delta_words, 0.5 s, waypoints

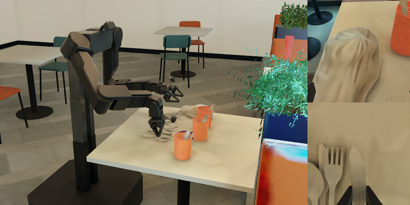R 25 779 1649, 9 100 -4, -30 -1 -95, 14. L 162 716 2045, 88 38 -28, -31 2 -95, 99. Camera 833, 0 34 94, 100 0 0

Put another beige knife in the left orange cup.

R right 5 up 9 away 4 ccw 1 tipright 2 close 6
